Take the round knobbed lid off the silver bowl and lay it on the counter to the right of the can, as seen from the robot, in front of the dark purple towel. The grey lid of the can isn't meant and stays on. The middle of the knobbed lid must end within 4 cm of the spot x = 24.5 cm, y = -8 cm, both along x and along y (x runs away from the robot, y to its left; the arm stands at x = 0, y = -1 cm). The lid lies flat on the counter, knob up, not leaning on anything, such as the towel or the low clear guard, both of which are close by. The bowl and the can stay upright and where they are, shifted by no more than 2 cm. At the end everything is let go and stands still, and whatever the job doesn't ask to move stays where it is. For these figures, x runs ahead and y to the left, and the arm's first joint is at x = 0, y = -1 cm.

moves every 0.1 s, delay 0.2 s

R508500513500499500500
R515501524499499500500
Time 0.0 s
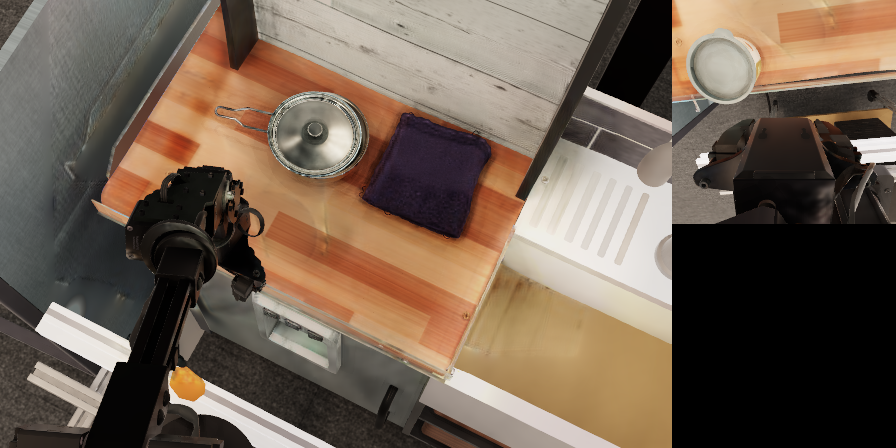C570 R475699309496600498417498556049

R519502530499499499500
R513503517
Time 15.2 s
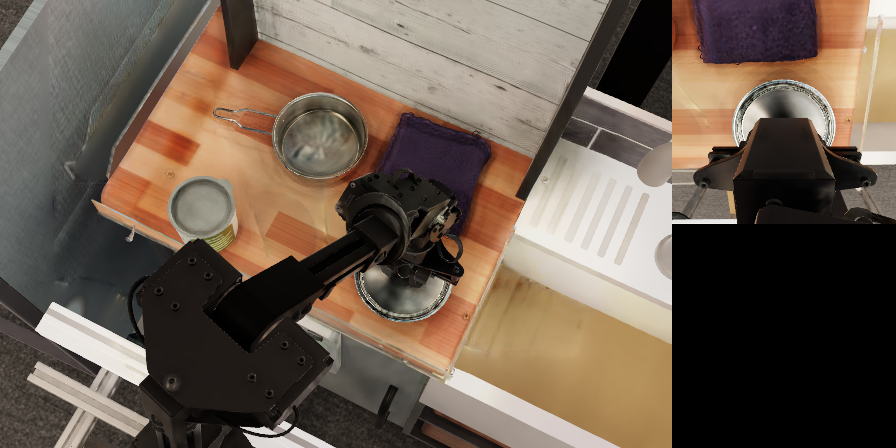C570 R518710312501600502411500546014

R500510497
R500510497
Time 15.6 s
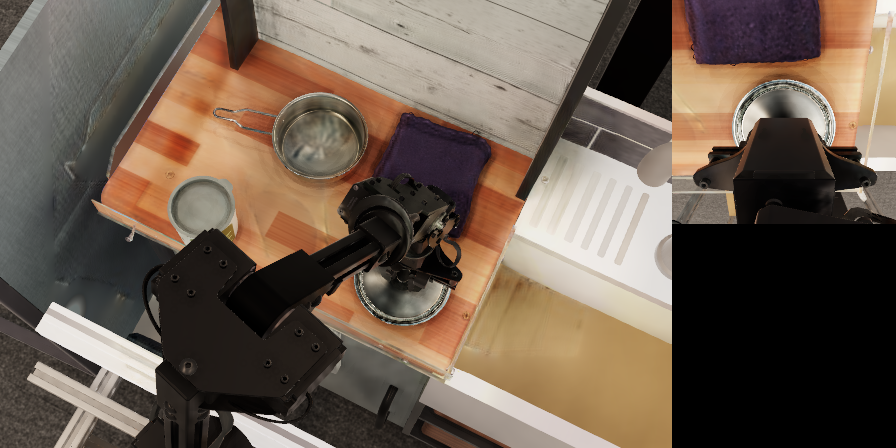C570 R518713312501600502411500546014

R499504497
R499504497
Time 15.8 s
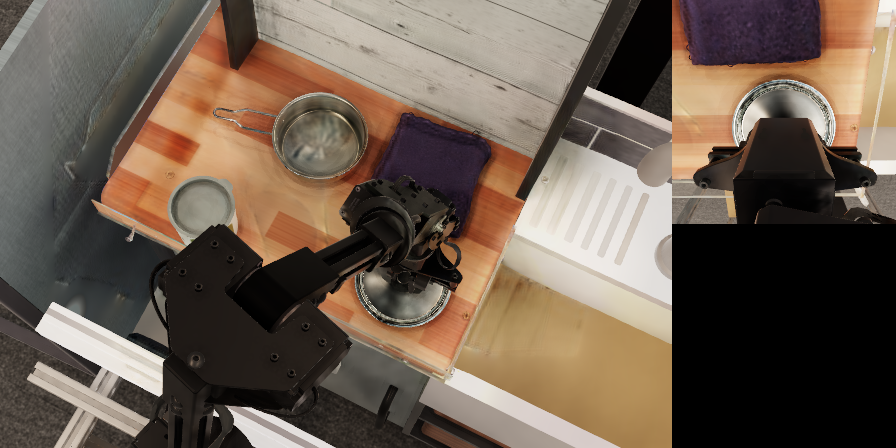C570 R518715312501600502411500546014

R500503498
R499503497
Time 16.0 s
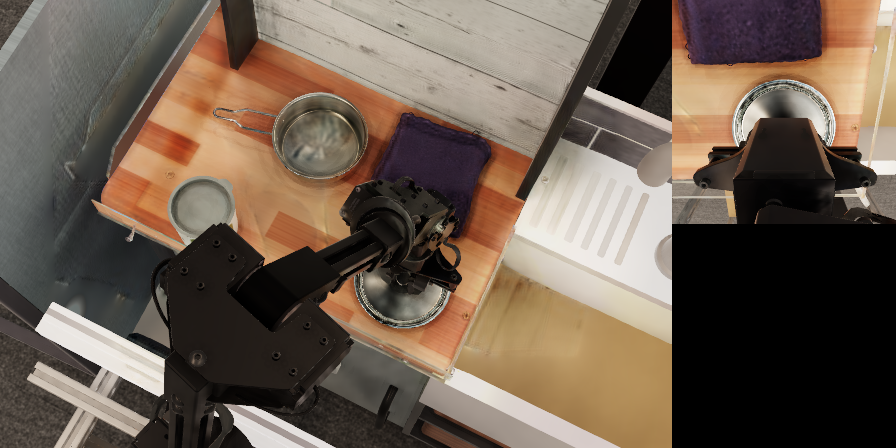C570 R518715312501600501411500546014

R499503497
R500502498
hold
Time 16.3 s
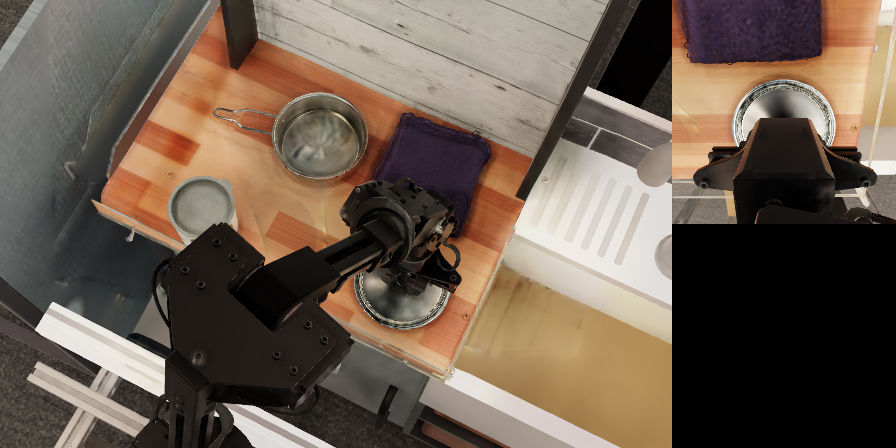C570 R518715312501600501411500546014

hold
hold
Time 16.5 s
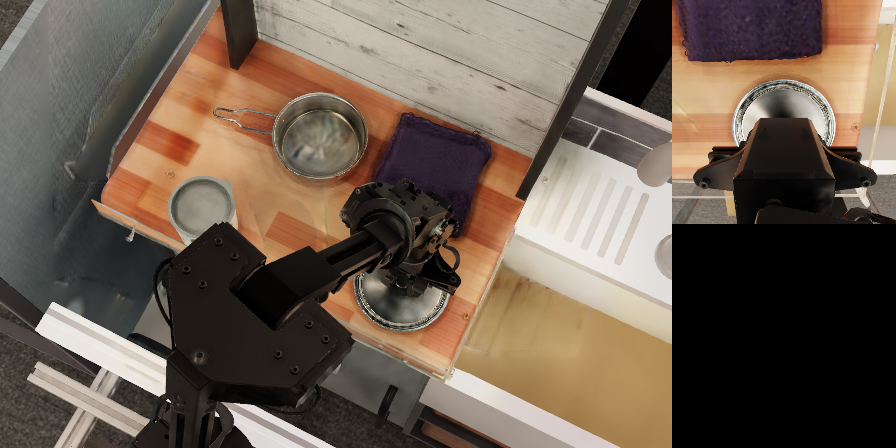C570 R518716312500600501411500546014

hold
R500500500500499500518
R500500500500499500518
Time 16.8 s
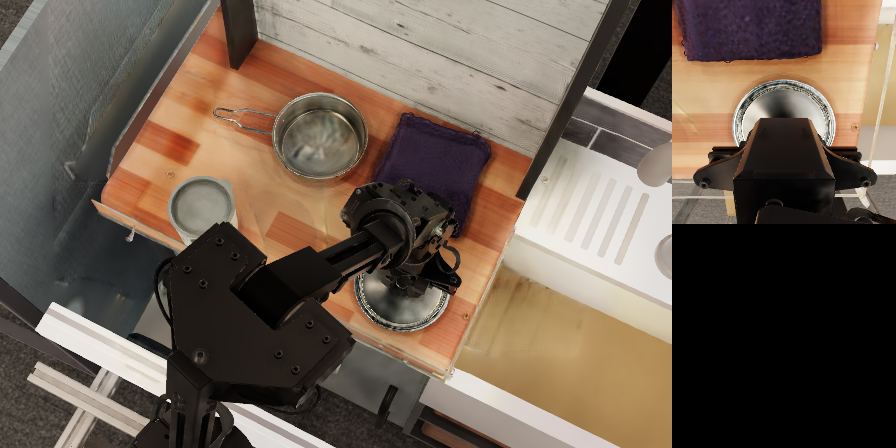C570 R518716312501600501411500546014

R500500500500500500514
hold
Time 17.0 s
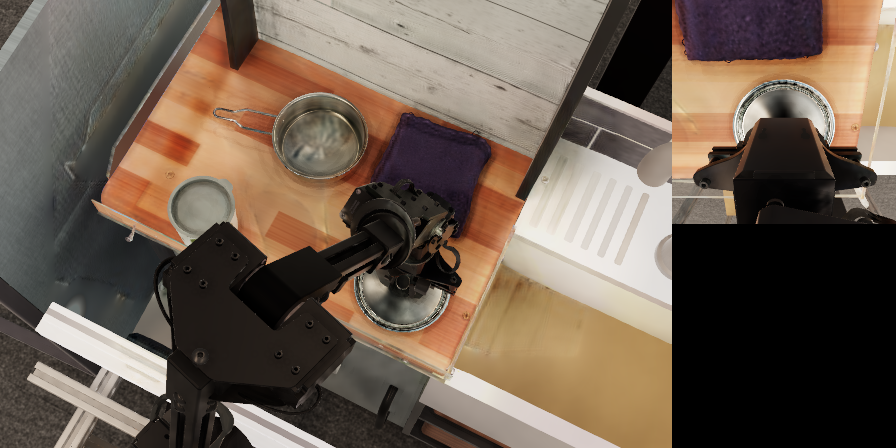C570 R518716312501600501411500545023

hold
hold
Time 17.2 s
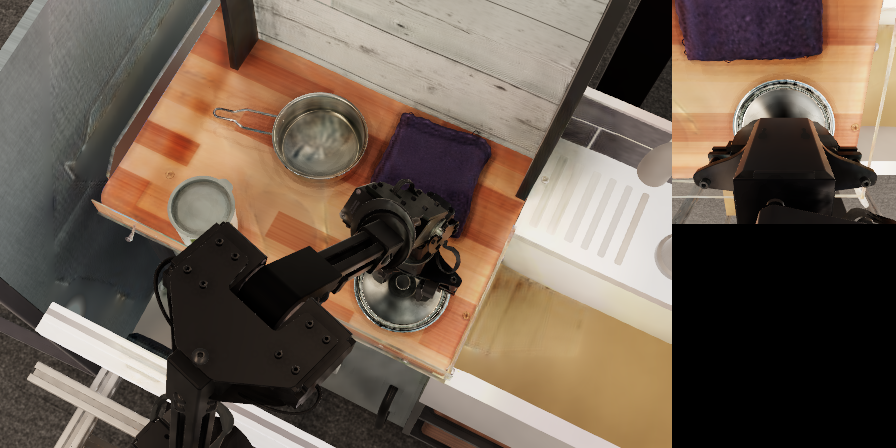C570 R518716312501600501411500545030

hold
R500488500500500500517
R500476500500500500517
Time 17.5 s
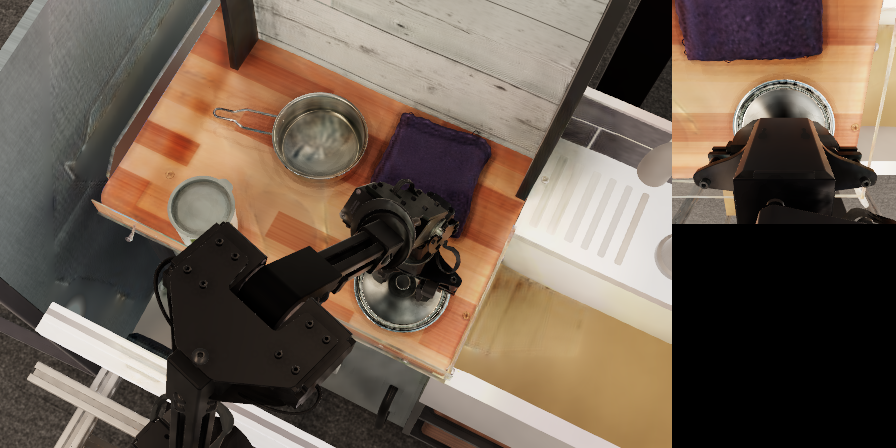C570 R518716312501600501411500545031

R501459501500500499509
R501446502
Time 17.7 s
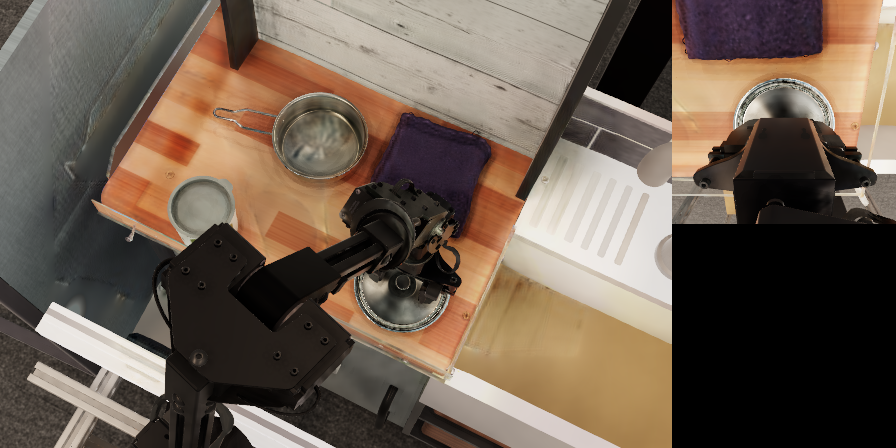C570 R518714311500600500411500545042

R503463504503500498500
R503486504503500498500
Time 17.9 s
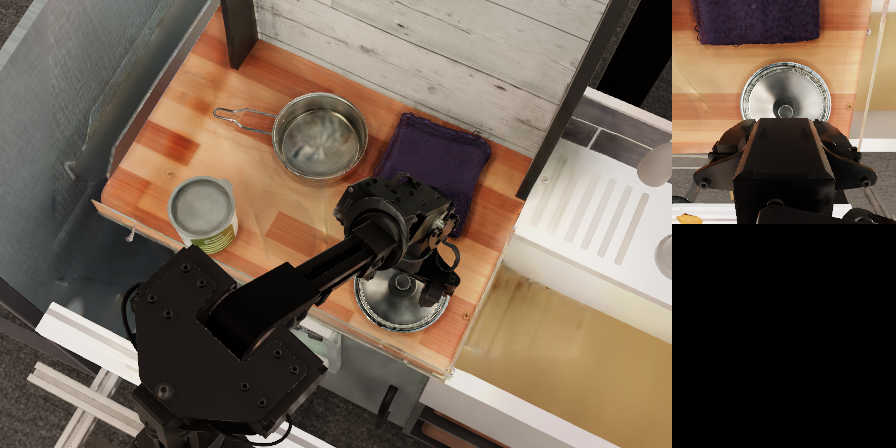C570 R517706309498600497411499546047

R500497502
R500498502
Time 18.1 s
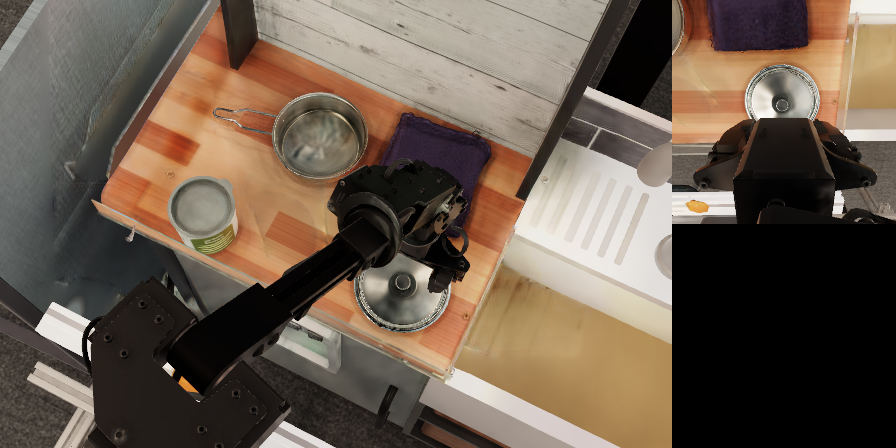C570 R518700310501600500411501546047

R499498502
R499498502
R499499502
hold
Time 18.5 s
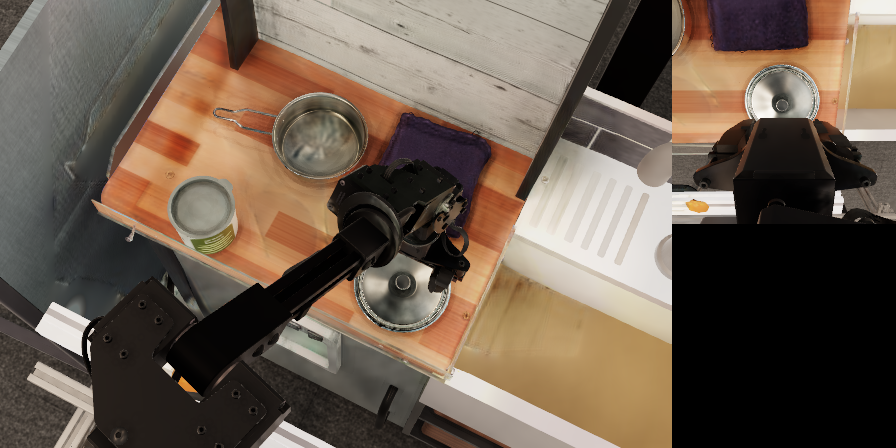C570 R518700310501600500411501546047

hold
hold
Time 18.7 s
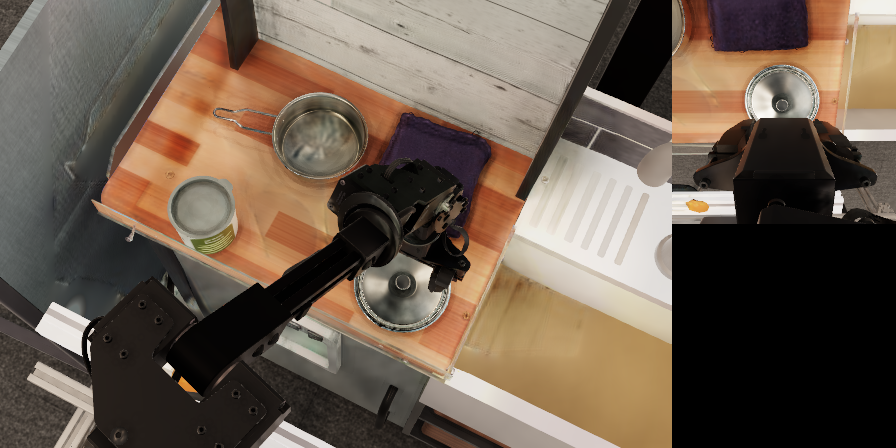C570 R518699310501600500411501546047

hold
hold
